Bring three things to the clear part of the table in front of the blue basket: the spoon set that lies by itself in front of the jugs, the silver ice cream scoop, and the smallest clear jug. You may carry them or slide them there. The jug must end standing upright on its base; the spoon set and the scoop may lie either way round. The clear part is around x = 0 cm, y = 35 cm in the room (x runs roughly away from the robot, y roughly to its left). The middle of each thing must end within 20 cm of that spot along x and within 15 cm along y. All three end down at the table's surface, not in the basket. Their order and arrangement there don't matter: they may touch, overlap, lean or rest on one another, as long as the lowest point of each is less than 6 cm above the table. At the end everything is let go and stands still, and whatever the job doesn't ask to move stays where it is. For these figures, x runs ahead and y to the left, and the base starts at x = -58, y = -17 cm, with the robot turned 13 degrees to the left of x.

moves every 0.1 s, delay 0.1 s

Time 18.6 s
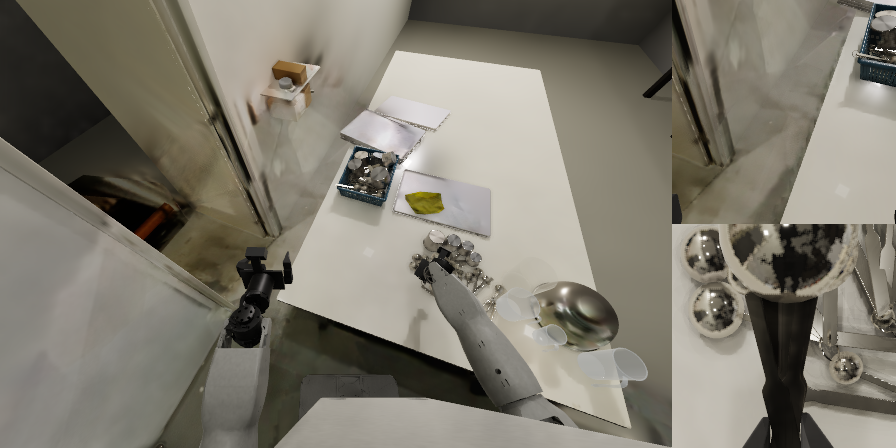C556 R588721333522592532583500444013e594651211 L455655325502536593600501498089e458645166 E500558

R489499499499497500490
R478499498499494500490
R459500498498489500490
R446499498498485500490e480503502
R436498499498483501490e476504504
R430499498497483502490
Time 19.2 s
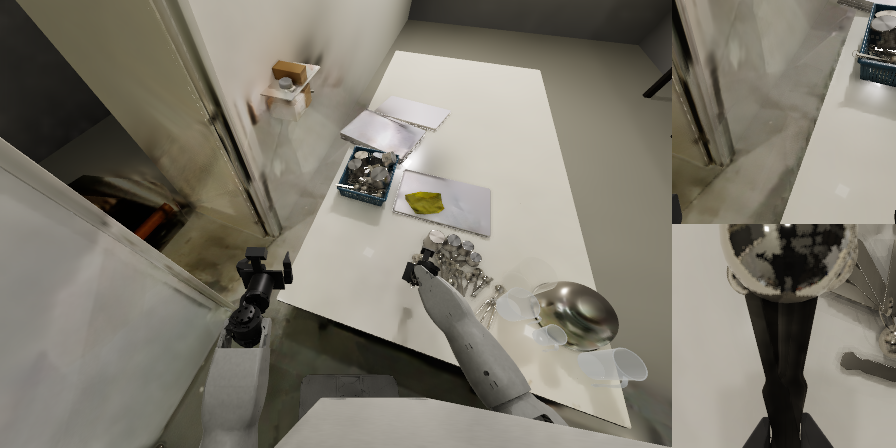C556 R570722332517593532592496462013e590652213 L455655325502536593600501498089e458645166 E500558

R430499498497483502490
R436498500497484501490
R438498501498483501490
R437499501498483501490
R436499500497483500490
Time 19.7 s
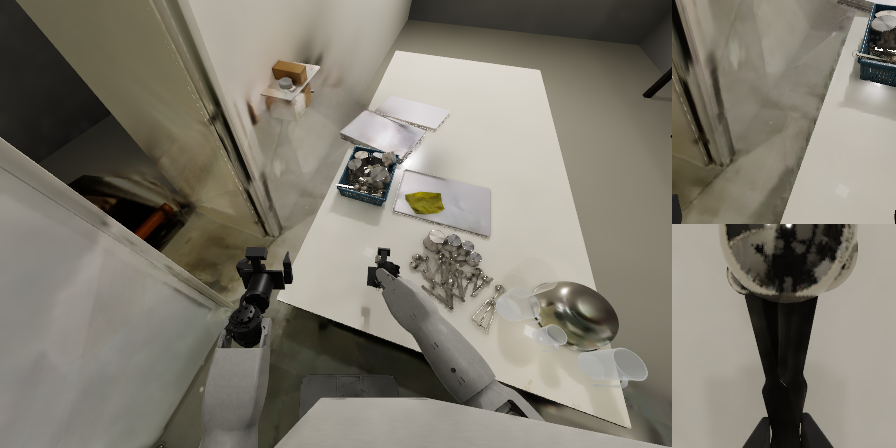C556 R538723330505595530599498490013e582653218 L455655325502536593600501498089e458645166 E500558

R434498500497483501490
R433500501498484501490
R437503501498484501490e482493534
R448512502495486500490e484491539
R462520504493489499490
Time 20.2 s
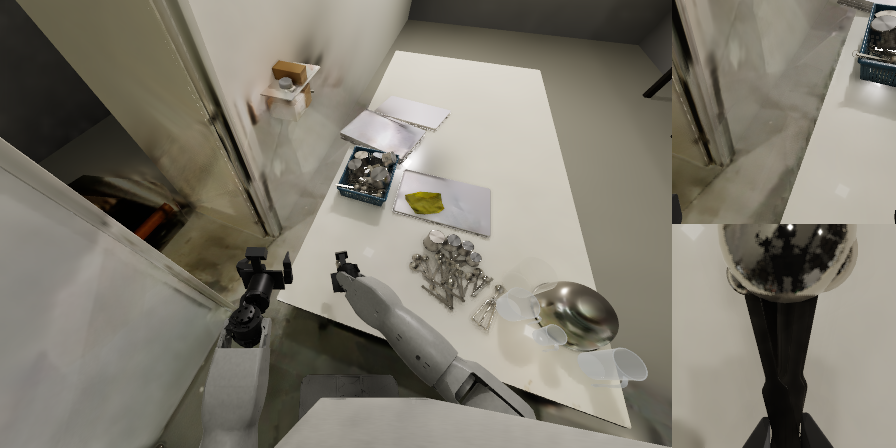C556 R501727326494597522597501524013e572651232 L455655325502536593600501498089e458645166 E500558

R485529508492495497490
R494534507490499496490
R499529503492500497490e488488531
R498519502495500498490e496489526
R498510505
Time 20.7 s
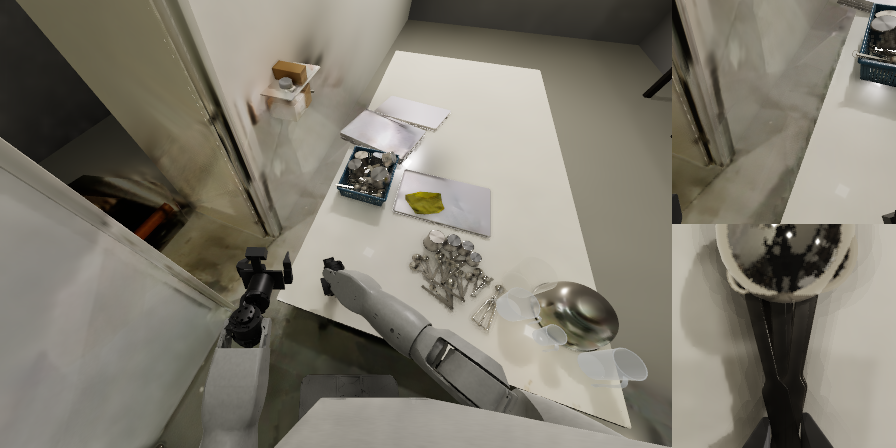C556 R498743326498600507596500529013e564648245 L455655325502536593600501498089e458645166 E500558

R505507510
R501503505501500500523
R500501501500500500523e504497505
R499499500500500500519e504497504
R498498500
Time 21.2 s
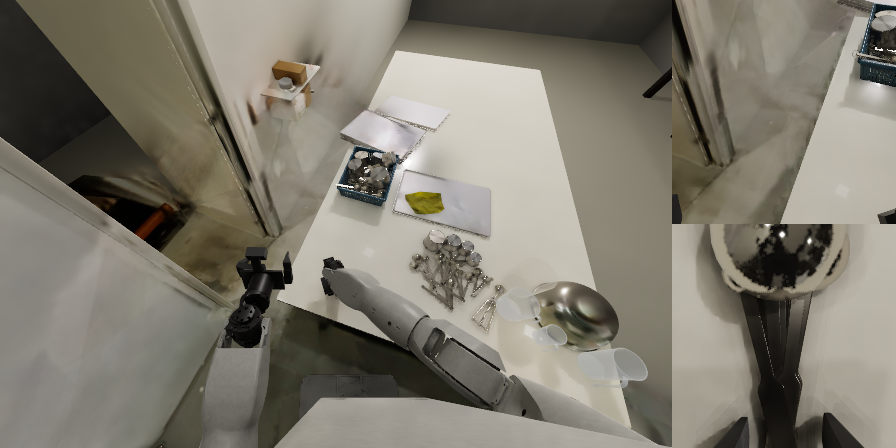C556 R499745328499600508596498528033e564646250 L455655325502536593600501498089e458645166 E500558

R501499501
hold
hold
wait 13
R500488500503500501500
R500478501507500502500
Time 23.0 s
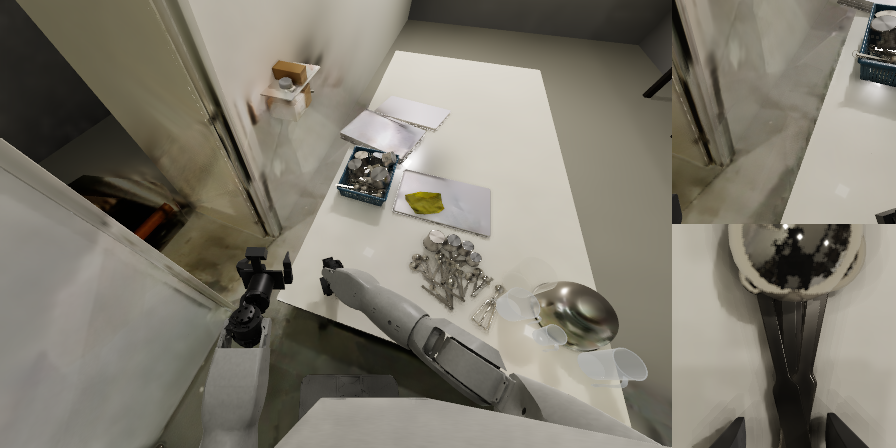C556 R498744329499600509596499528034e567646249 L455655325502536593600501498089e458645166 E500558

R504464500512500504505
R511459497514500504505e549503482
R524462494514502503506e555501481
R532466493513503503500
R549474493510509501506
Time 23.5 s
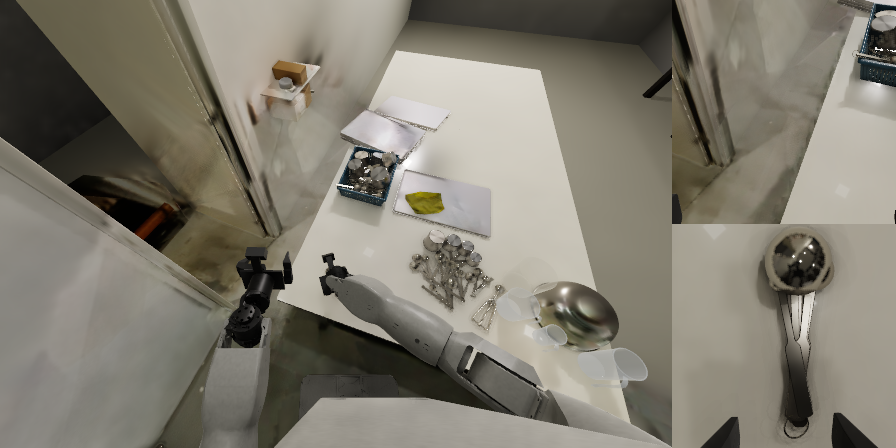C556 R499726328491595530596501528041e582648241 L455655325502536593600501498089e458645166 E500558

R560484484504513498500
R564495480502513498506
R562500479502512499500
R565502479502512499505
R566502480502512498500
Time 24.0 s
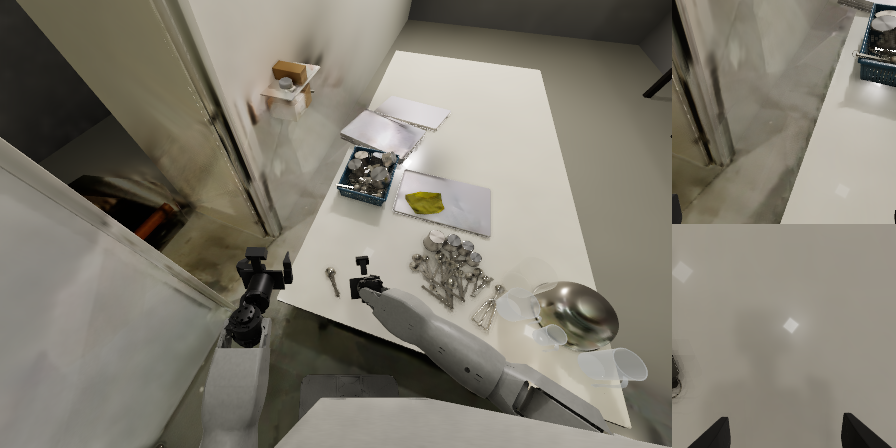C556 R527720322499592540600498507049e602647225 L455655325502536593600501498089e458645166 E500558

R566502480502512498505e528492457
R565501480502512498500e523492455
R566502477502513499506e524489455
R563503474502512499500
R565504475501511498505
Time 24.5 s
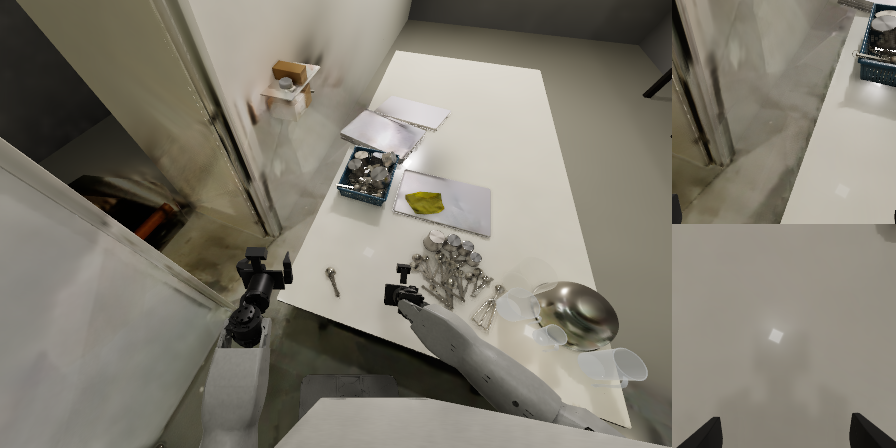C556 R561720313511589544598497482057e616643206 L455655325502536593600501498089e458645166 E500558

R565502479502512498500
R564499481503512499505e517485464
R563499481502511499500e512486463
R563502477502512499506
R559505472501512499500
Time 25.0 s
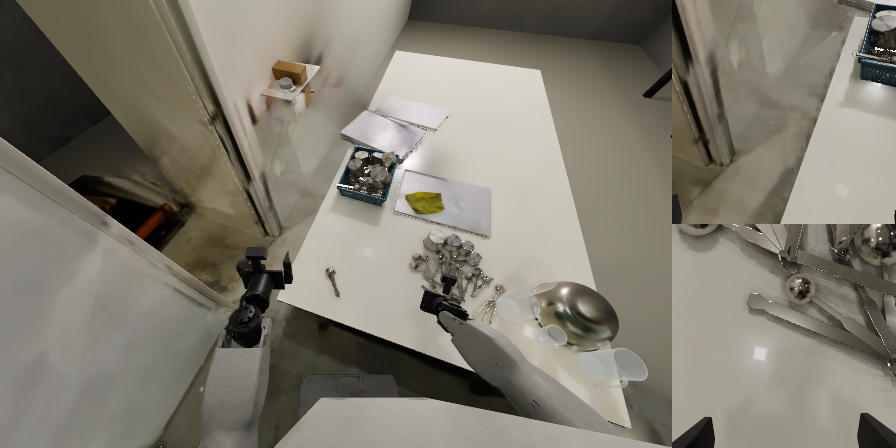C556 R591719308521586546593497463063e626636192 L455655325502536593600501498089e458645166 E500558

R561503475501512499506
R564499481502512498500e510484474
R564500481502511498505e507486475
R561502480502511499500
R551510483501510499505
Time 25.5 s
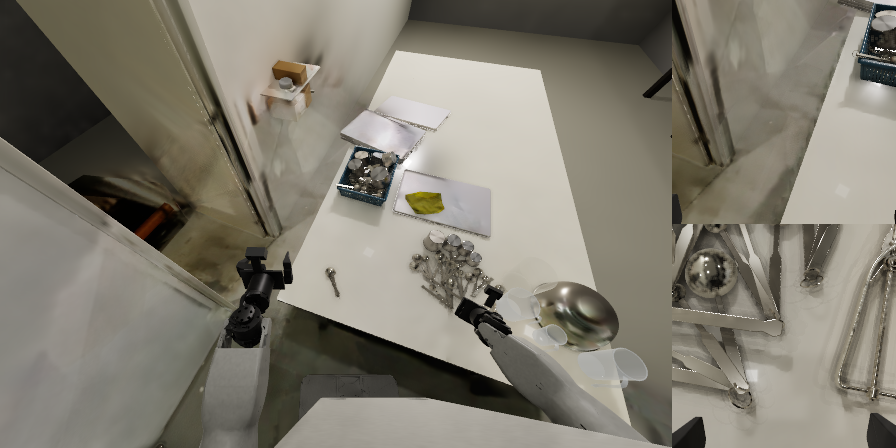C556 R621718300531583546583499444071e631629180 L455655325502536593600501498089e458645166 E500558

R544516488500510499500
R531515499501509499500
R520512508502507500500e484513505
R507507508501504500500e486510504
R499503502
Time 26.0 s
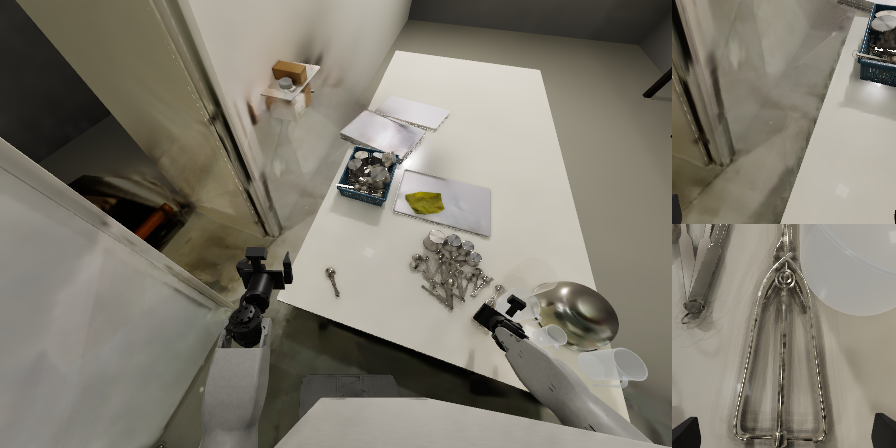C556 R639727296539582541573499432074e630629178 L455655325502536593600501498089e458645166 E500558

R497499500
R501498500
R501498499
R501498499
R501498500
R500498501
R500498500
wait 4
R505508505
R509517509
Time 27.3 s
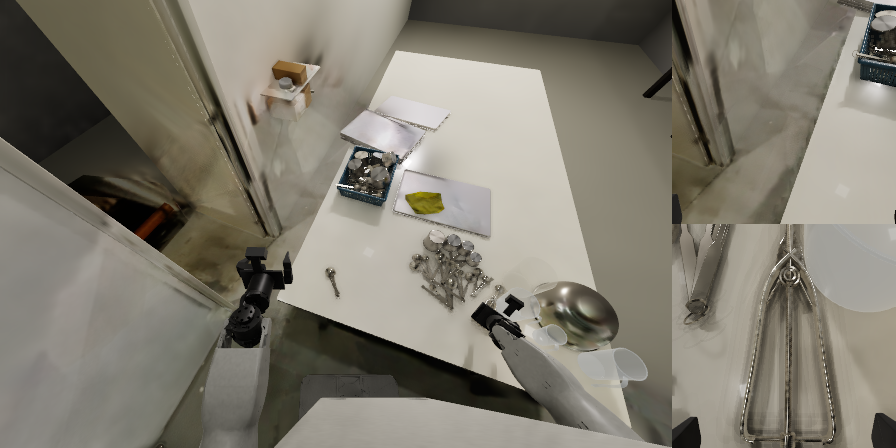C556 R638727296539583541573499432074e628631180 L455655325502536593600501498089e458645166 E500558

R513524515501501500500
R511528515
R505525511
R503519508
R503516506
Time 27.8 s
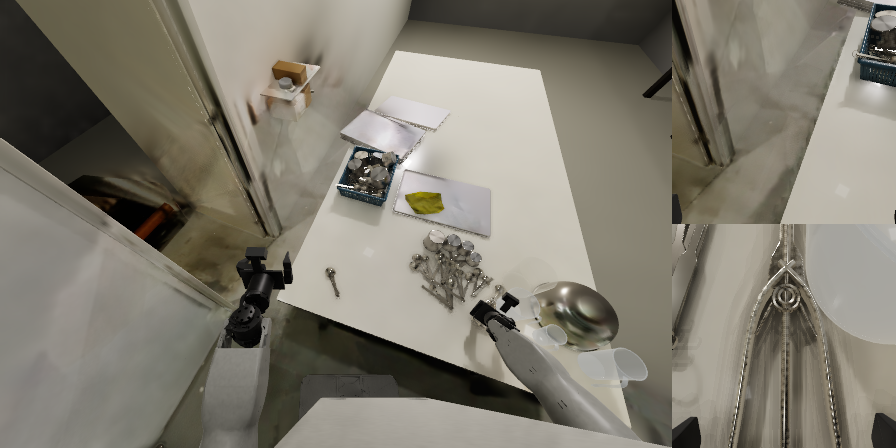C556 R643739301539583541573499431074e625636187 L455655325502536593600501498089e458645166 E500558

R502516505
R500510502500501500460
R499503501500501500460e493503502
R498500501500500501460
R497500500500500501460
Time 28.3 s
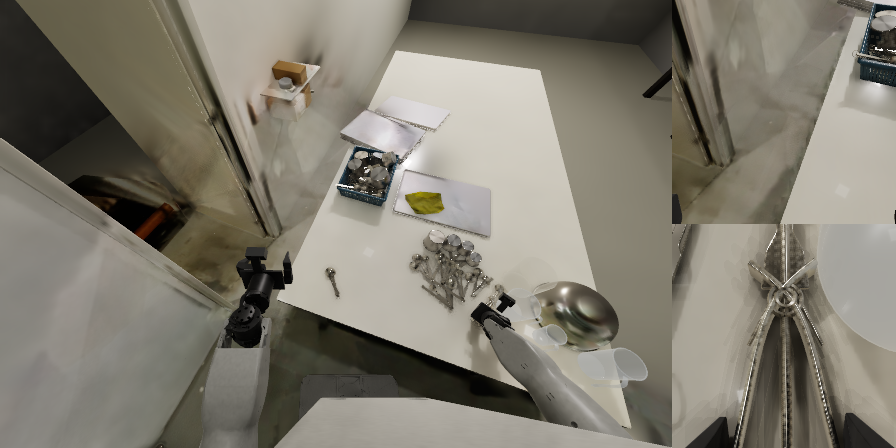C556 R644744303540582541572499431049e623638191 L455655325502536593600501498089e458645166 E500558

R499500500500500500460
R499500499500500500460
R497492501
R496484502
R492475503
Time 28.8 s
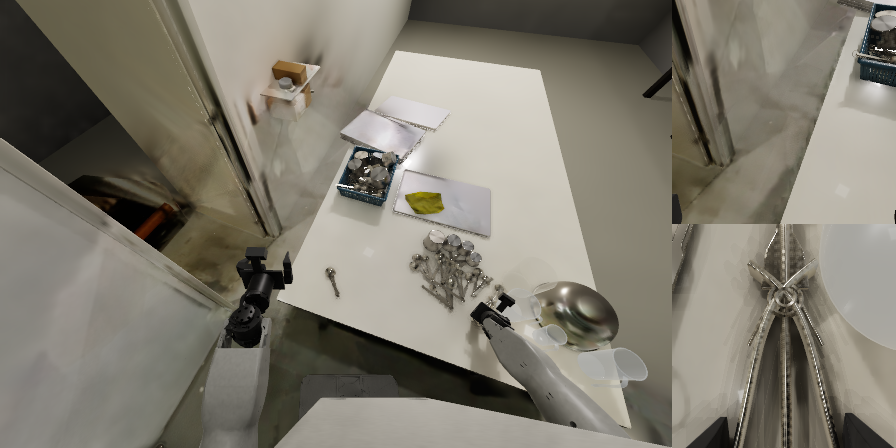C556 R643742303540582540572499431049e622638190 L455655325502536593600501498089e458645166 E500558

R488469503
R485463502
R483460501
R486467501
R490476501
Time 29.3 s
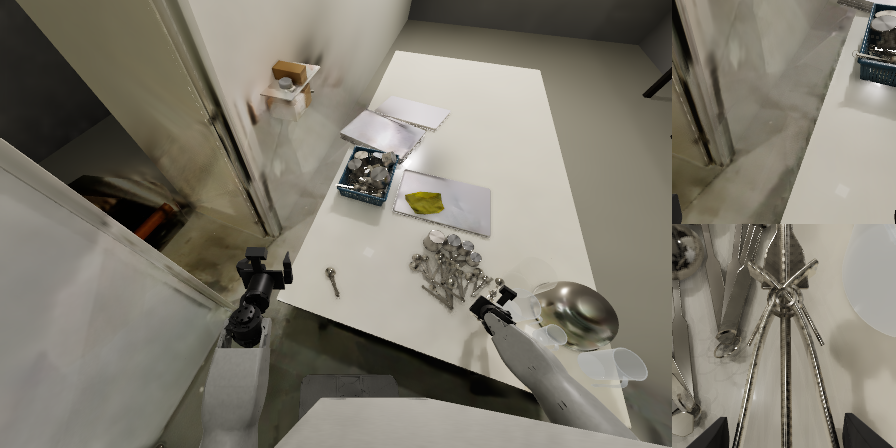C556 R636728305540582541572500430049e624636185 L455655325502536593600501498089e458645166 E500558

R496487500e494501494
R501494499e493501496
R501498500
R497500499
hold
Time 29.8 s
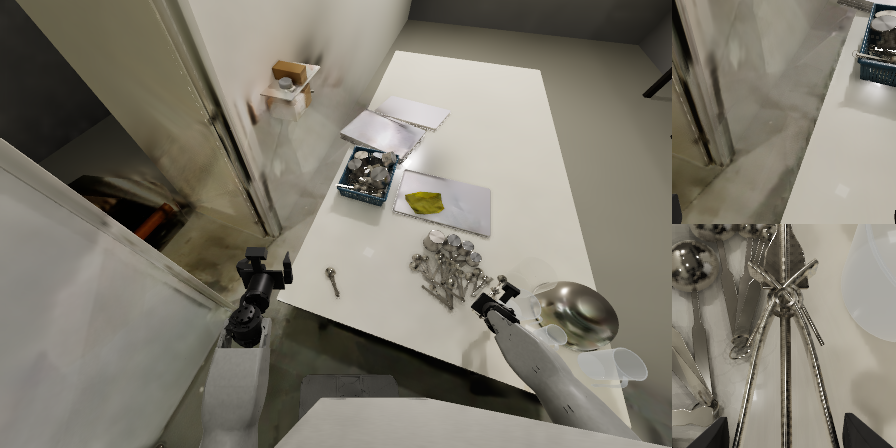C556 R635723305540582541572500430049e623636183 L455655325502536593600501498089e458645166 E500558

hold
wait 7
R490498504500497500490
R480498508500495500490
R462499514500491501490
R451496521500488501490
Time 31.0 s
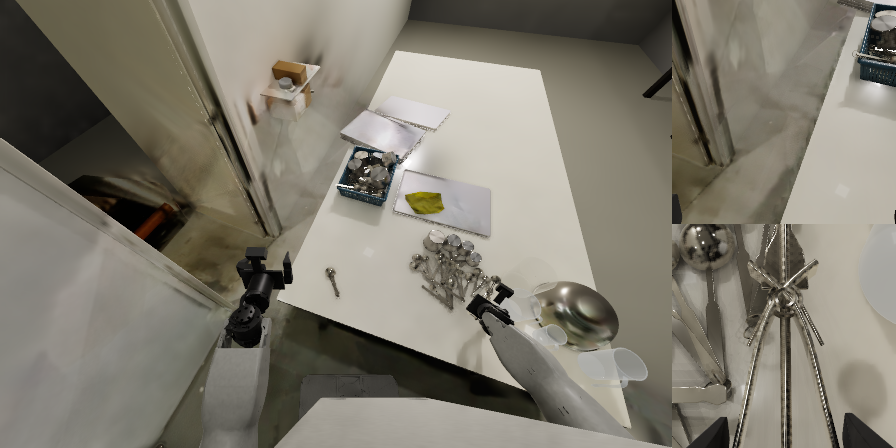C556 R630724305538583541575498434049e622637184 L455655325502536593600501498089e458645166 E500558

R443494526501486501490e481513513
R440494528502486500490e477515515
R436497525501487501490
R435498524500485502490
R441495527501486501490
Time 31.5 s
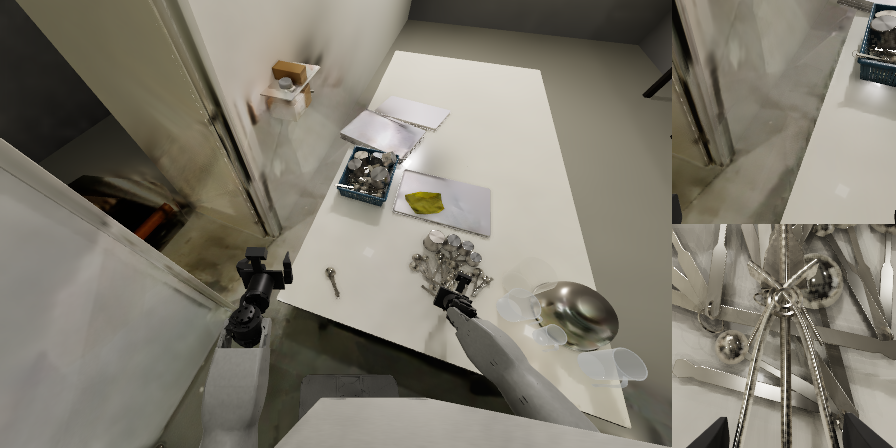C556 R599725315526583549590499455049e615642191 L455655325502536593600501498089e458645166 E500558

R444493529501486500490e477512523
R443493529501486500490e475512524
R438497525501487501490
R435498524500485501490
R440496526500486500490
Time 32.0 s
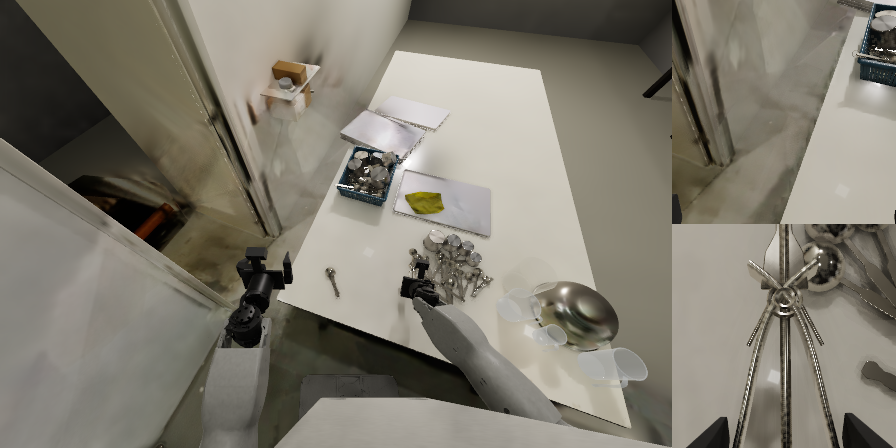C556 R568723327511583555598499481049e605647202 L455655325502536593600501498089e458645166 E500558

R442494529501486500490
R442493530501486500490
R441494529501486501490
R440495528501486501490
R440497528501487500490
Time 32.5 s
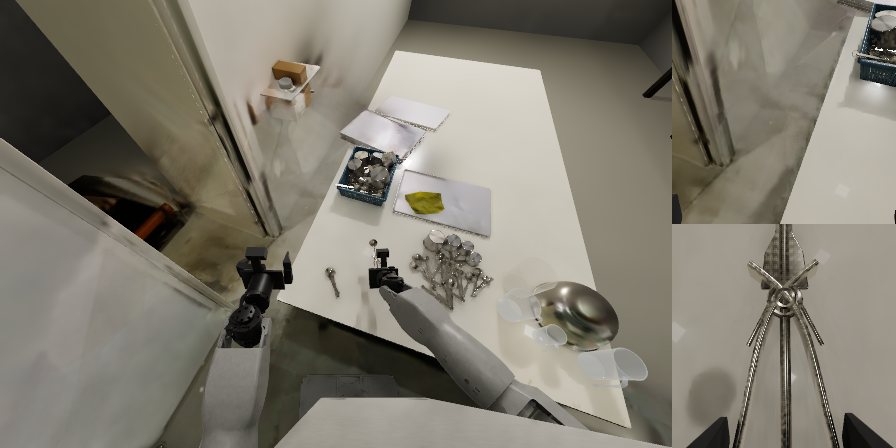C556 R538723338496583556600500507049e596650219 L455655325502536593600501498089e458645166 E500558

R440499528501488500490
R450509525501489501490
R460519520500490501490
R483530513500495499490
R498536508
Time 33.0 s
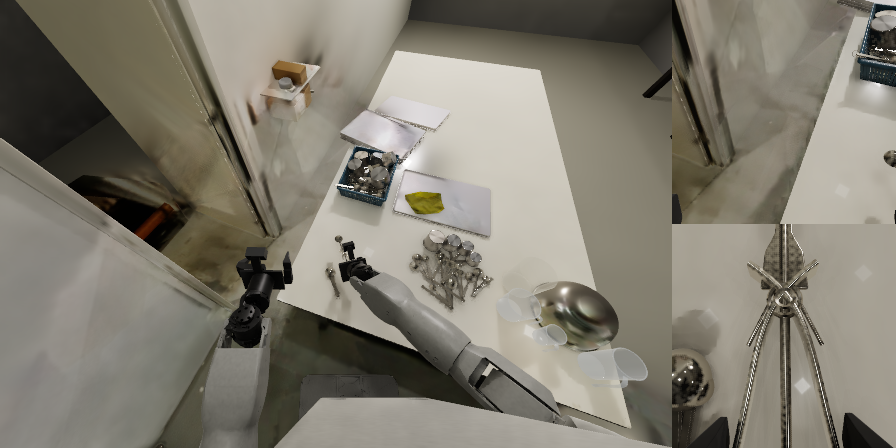C556 R512730347483583554596501528049e583650235 L455655325502536593600501498089e458645166 E500558

R503529504
R503521502
R500514501
R497507503
R496501503501500501522
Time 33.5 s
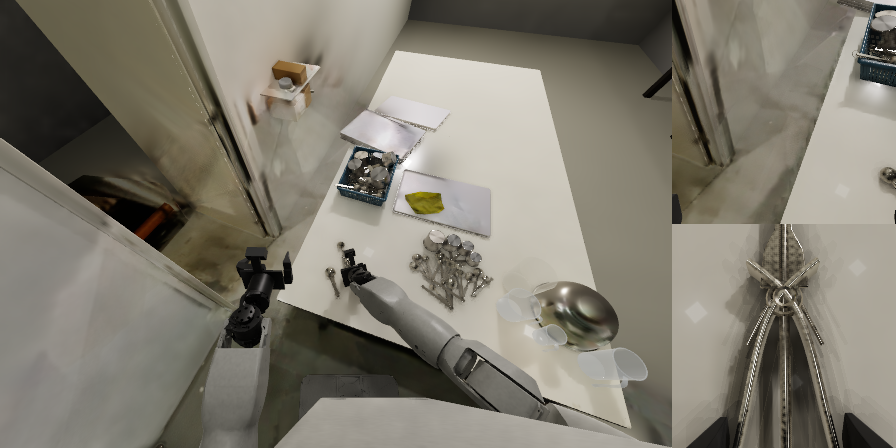C556 R514744348486583554596499527049e578649239 L455655325502536593600501498089e458645166 E500558

R498499502501500501522
R501499501500500500518
hold
hold
R501499501
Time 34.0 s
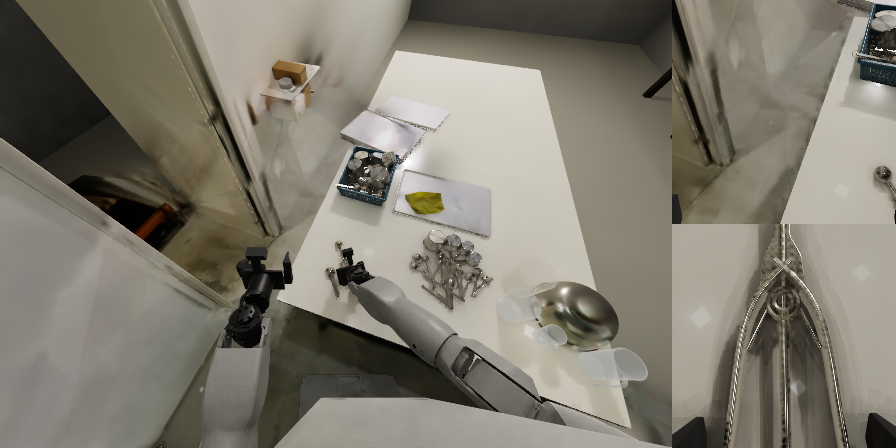C556 R513743349485582555596500528069e577649240 L455655325502536593600501498089e458645166 E500558

hold
hold
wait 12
R500488500
R500477500500502500500
R504458499501503500500
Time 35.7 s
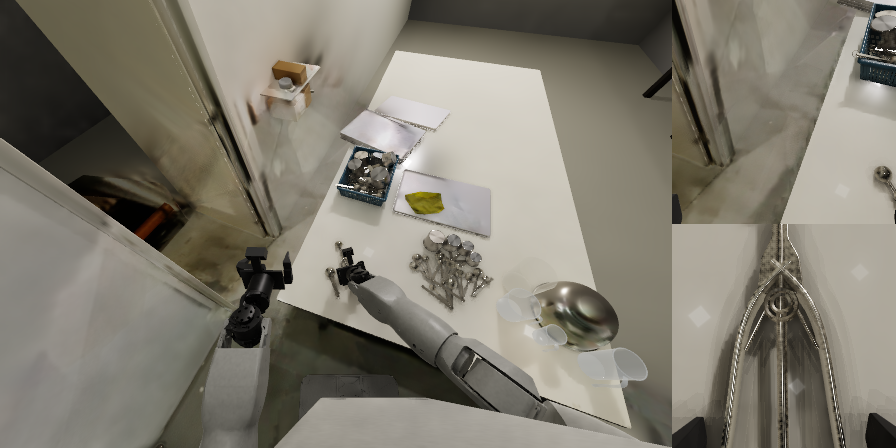C556 R512742349485583555596499528069e578649239 L455655325502536593600501498089e458645166 E500558

R508446497502504500500
R526449486502505500500
R540457476501505500500
R554477466501505499500
R561491463501505499500
